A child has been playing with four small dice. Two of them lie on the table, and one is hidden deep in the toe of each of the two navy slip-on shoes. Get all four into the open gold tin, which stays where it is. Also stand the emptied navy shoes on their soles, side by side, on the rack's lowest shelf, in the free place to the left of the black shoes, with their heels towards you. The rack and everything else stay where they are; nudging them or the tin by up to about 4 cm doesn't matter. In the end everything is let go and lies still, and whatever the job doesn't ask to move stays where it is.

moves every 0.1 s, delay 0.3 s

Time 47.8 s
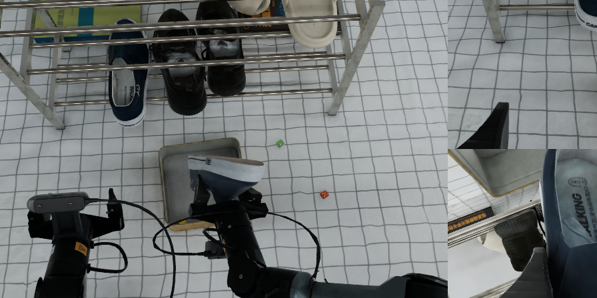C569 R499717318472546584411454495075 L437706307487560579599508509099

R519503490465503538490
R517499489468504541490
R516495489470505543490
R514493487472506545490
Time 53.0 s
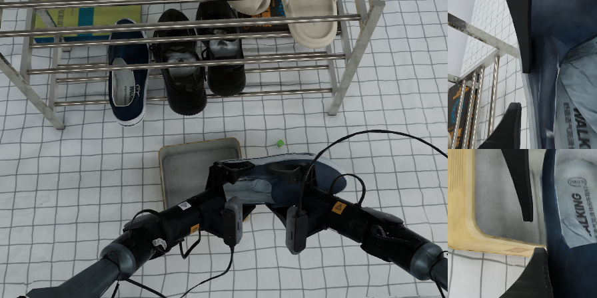C569 R521716315428545552499424565075 L516716315576541551502577436070

L499501500500500500483
hold
hold
hold
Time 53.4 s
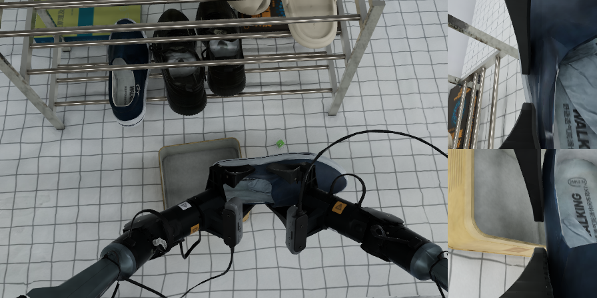C569 R521716315428545552499424565075 L516716315576540551503577436070

hold
R500500499500499500526
R500500499500499500526
R501501500499500500519
R503505501 L502493502
R503505501 L502492502
R502505500 L502492502
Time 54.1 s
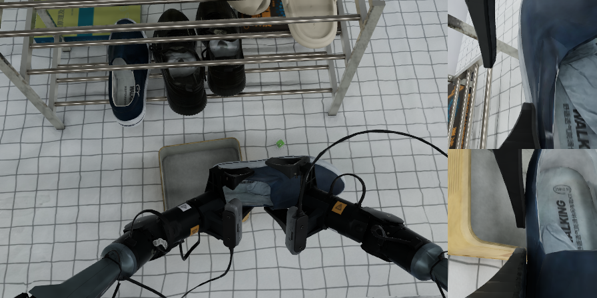C569 R520714314426543551500423564100 L516719315575543551501576435070

R502504500 L502492502
R507499495501501499500 L502492502
R512494489502501500500 L502493501
R521485478505501503500 L496493502500497498490
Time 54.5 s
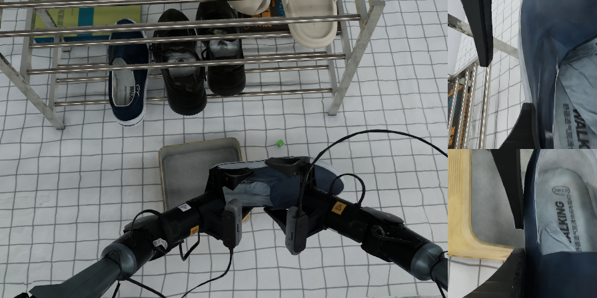C569 R520714314426544551500424565100 L516719315575543551501576435070

R528480469507501504500 L491493502499495497490
R535481475503508506500 L471490505496484493490
R540484485497515508500 L453489508492475489490
R546495497485526510500 L438489510490468486490
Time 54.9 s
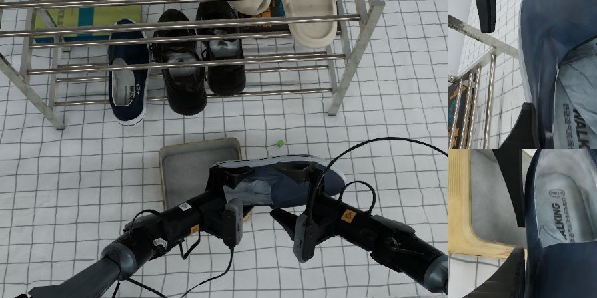C569 R525708308425538554503420560100 L515716315575541552503577436070

R551504504475533512500 L431488510490465484490
R553514503469537514500 L429489508491464483490
R553519497466537516500 L428490506492464482490
R550524488466535516500 L429492503492464482490
